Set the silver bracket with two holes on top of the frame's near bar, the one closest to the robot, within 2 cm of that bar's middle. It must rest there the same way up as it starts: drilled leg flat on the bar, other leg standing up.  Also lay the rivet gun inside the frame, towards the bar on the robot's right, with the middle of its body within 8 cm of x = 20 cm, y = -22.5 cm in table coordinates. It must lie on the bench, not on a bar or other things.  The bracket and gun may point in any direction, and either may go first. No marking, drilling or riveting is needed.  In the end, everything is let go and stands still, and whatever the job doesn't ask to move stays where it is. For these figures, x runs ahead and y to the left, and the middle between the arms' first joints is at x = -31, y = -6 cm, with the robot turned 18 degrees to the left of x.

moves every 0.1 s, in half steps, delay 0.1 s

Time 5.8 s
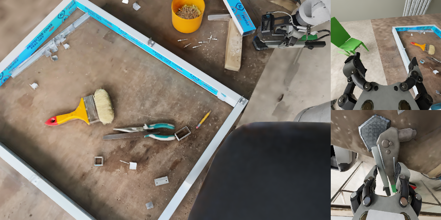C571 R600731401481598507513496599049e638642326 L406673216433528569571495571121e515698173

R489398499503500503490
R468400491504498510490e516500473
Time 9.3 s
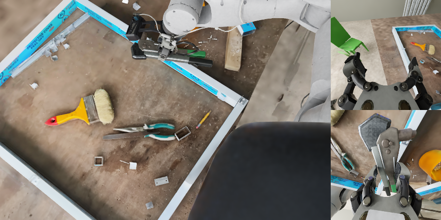C571 R491708370476597506526501597049e583630361 L406673216433528569571495571121e515698173

R448518431508500491490e421486501
R464514444506500492490e434490497
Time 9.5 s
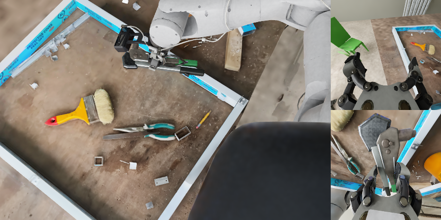C571 R486710363479598508527498596049e575629361 L406673216433528569571495571121e515698173

R473510457505498493490e451492495
R485508476503498495490e470496497
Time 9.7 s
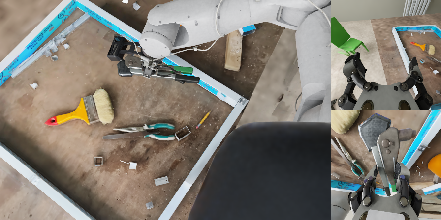C571 R483711359481598509527496596049e570628361 L406673216433528569571495571121e515698173

R493504492e486498499
hold
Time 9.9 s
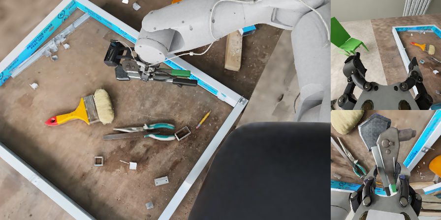C571 R482711358482598510527495596049e568628361 L406673216433528569571495571121e515698173

hold
hold
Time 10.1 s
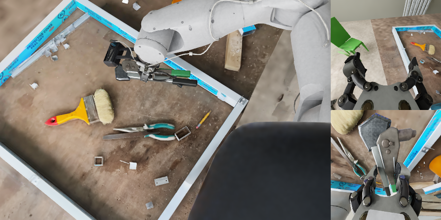C571 R482712358482598510527495596049e567628361 L406673216433528569571495571121e515698173

hold
R496526493
R492550485
R494566478
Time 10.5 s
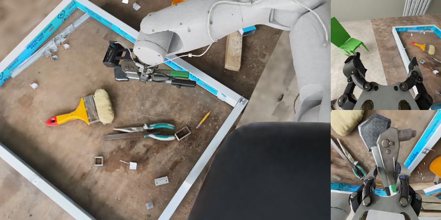C571 R480716357482598510527495596049e566629361 L406673216433528569571495571121e515698173

R496566480e466500495
R497542487e473486494
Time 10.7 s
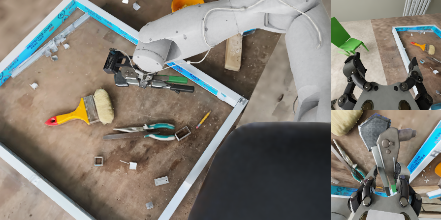C571 R480722354482598509527496596049e563630360 L406673216433528569571495571121e515698173

R502534499
R495532504
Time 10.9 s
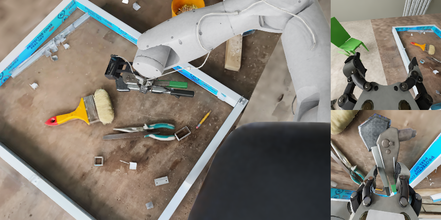C571 R479725354482598510527495596049e561630360 L406673216433528569571495571121e515698173

R503540500
R504536499e482492495
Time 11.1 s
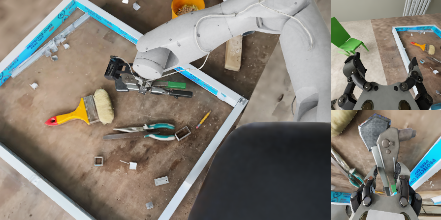C571 R480729354482598510527495596049e560630359 L406673216433528569571495571121e515698173

R503528497e479484494
R503518503
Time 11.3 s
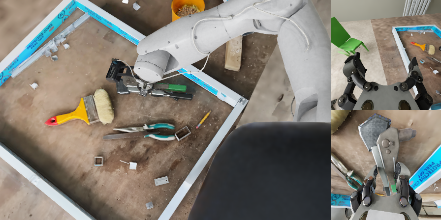C571 R480732354483598510527495596049e558630359 L406673216433528569571495571121e515698173

R497514503
R498514501
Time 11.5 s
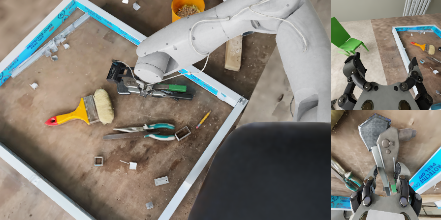C571 R480733354482598510527495596049e557629359 L406673216433528569571495571121e515698173

R502516499e485488495
R502510499e485482495
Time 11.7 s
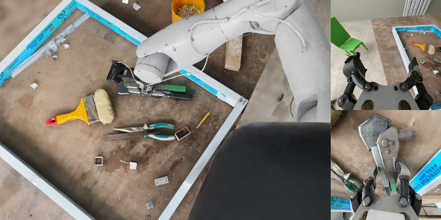C571 R480735354482598509527496596049e556629358 L406673216433528569571495571121e515698173

R500508503
R497508503
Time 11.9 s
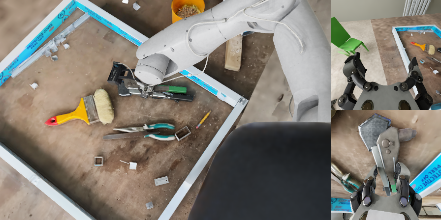C571 R480735354483598510527495596049e555628358 L406673216433528569571495571121e515698173

R500508500
R502506499
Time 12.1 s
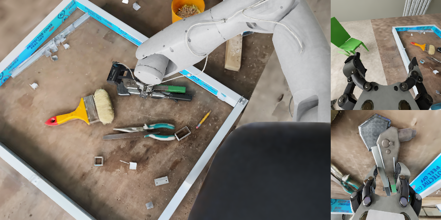C571 R480736354482598510527495596049e554628358 L406673216433528569571495571121e515698173

R502504499
R502504499
R502504499
R502504499
R502504499
R502504499
R502504499
R503504500
R503504500
R502502499e496492498
R502502499e496492498
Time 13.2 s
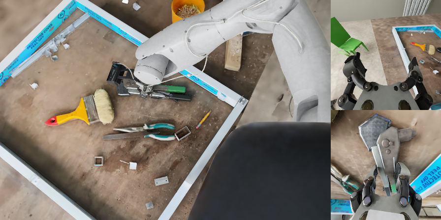C571 R479736354482598510527495596049e554628358 L406673216433528569571495571121e515698173

R503504500
R504504499500500500522
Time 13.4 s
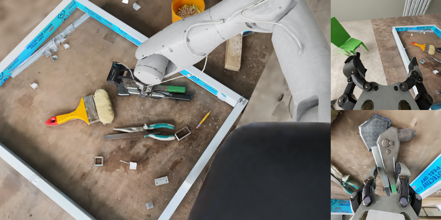C571 R479736354482598510527495596049e554627357 L406673216433528569571495571121e515698173

R504502499500500500522
R504502499500500500519
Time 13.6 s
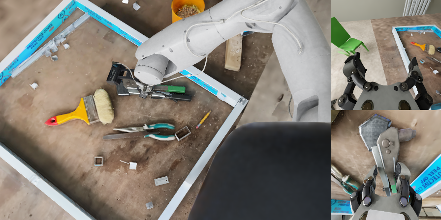C571 R479736354482598510526495596066e554627357 L406673216433528569571495571121e515698173

R501500502500500500505
hold
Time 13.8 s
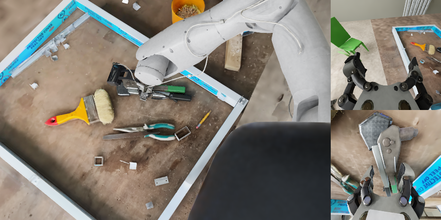C571 R480737354482598510526495596070e554627357 L406673216433528569571495571121e515698173

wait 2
R500464500
R500428500
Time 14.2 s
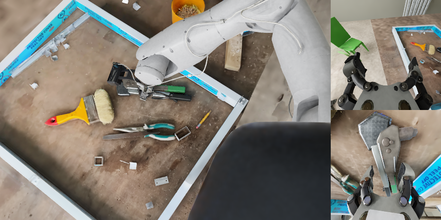C571 R480735354483598510526495596070e555626358 L406673216433528569571495571121e515698173

R500404479501500502460
R504400454501500502461
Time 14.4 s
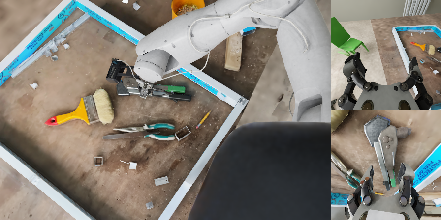C571 R481726353483598511527494596059e557622358 L406673216433528569571495571121e515698173

R501438462500498503472
R494476487500498503491
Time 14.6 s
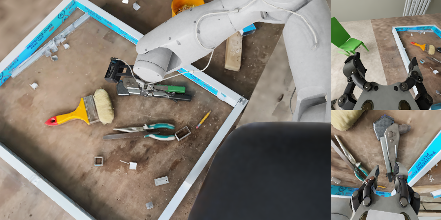C571 R481718348482598510526495596033e559619358 L406673216433528569571495571121e515698173

hold
hold
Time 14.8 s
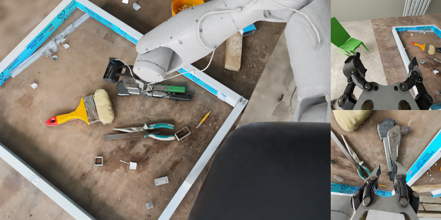C571 R481718348482598510526495596031e559618358 L406673216433528569571495571121e515698173

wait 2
R496504469500494497500e485500495
R493516392499478490500e444504482
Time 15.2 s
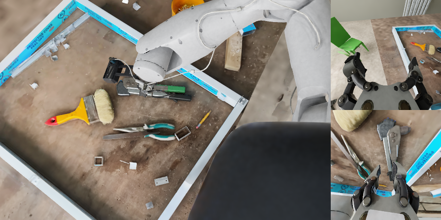C571 R481718347482598511526494596031e557618357 L406673216433528569571495571121e515698173

R502530293497456484500e398510462
R529538224494440481500e369522442
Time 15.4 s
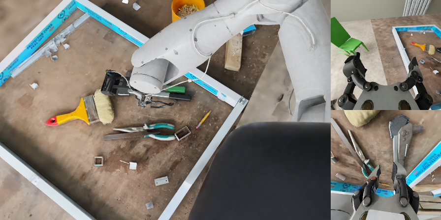C571 R480721329486599508513494599031e549619354 L406673216433528569571495571121e515698173

R565534208491436478500e366534426
R585524249490444482500e387536423
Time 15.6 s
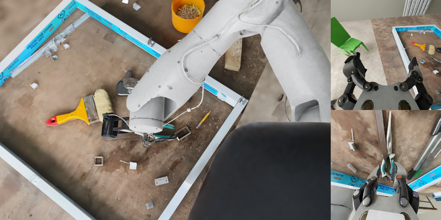C571 R485724300492600504492496600031e536622348 L406673216433528569571495571121e515698173

R570512334492462488500e429528443
R534504430496482495500e469514474
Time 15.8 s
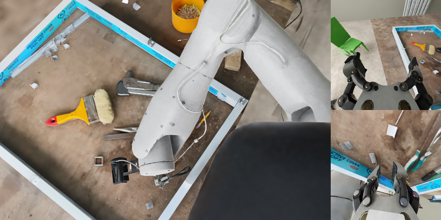C571 R493726281497600500477499597031e529625342 L406673216433528569571495571121e515698173

R507500481
hold
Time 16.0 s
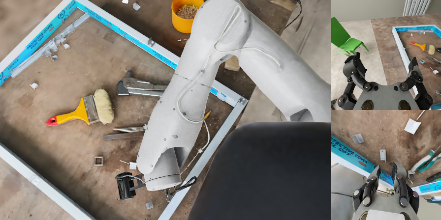C571 R494726279497600499475500597031e527625341 L406673216433528569571495571121e515698173

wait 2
R496516495500502500491
R495530491500504500491
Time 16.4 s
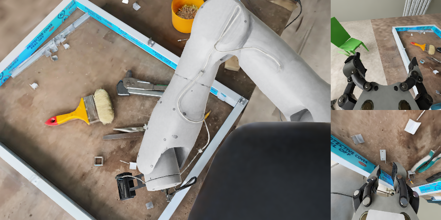C571 R494727278497600499476500597028e526626340 L406673216433528569571495571121e515698173

R496530493500504500494
R500524497e483486480
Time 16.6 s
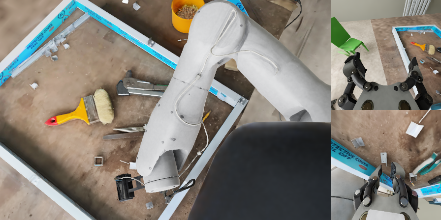C571 R493730277497600499477500597023e525627339 L406673216433528569571495571121e515698173

R500522500e480474477
R498518507
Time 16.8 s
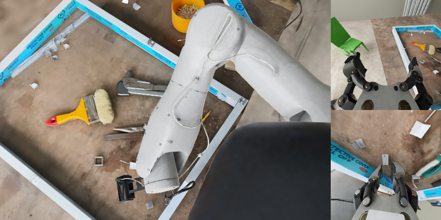C571 R493732277497600498478501597023e524627338 L406673216433528569571495571121e515698173

R500516506
R501514502
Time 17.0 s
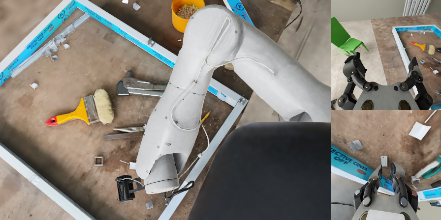C571 R493733277497600499477500597023e523626337 L406673216433528569571495571121e515698173

R501516502e484478479
R501510502e483468475
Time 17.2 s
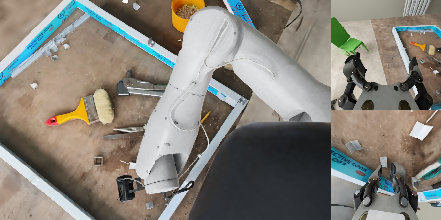C571 R494735277497600498478502597023e522625335 L406673216433528569571495571121e515698173

R497506508
R497508503
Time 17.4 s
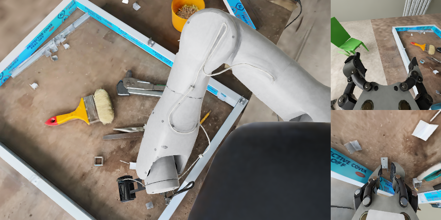C571 R493735277497600499477500597023e521623334 L406673216433528569571495571121e515698173

R500506503
R501504502e494488490
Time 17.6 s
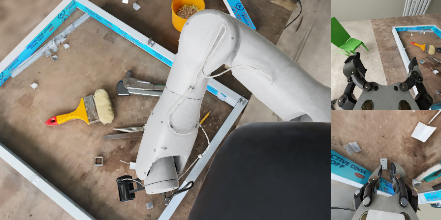C571 R493736277497600499477500597023e520623333 L406673216433528569571495571121e515698173

Re494488490
R498500504
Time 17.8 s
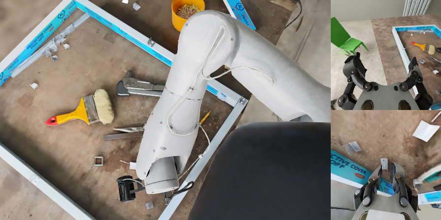C571 R493736277497600499477500597023e520622332 L406673216433528569571495571121e515698173

hold
hold
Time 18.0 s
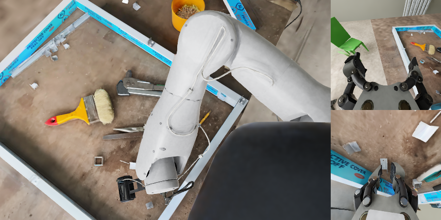C571 R493736277497600499477500597023e520622332 L406673216433528569571495571121e515698173

hold
R501500502502502499478
R500500500500500500478
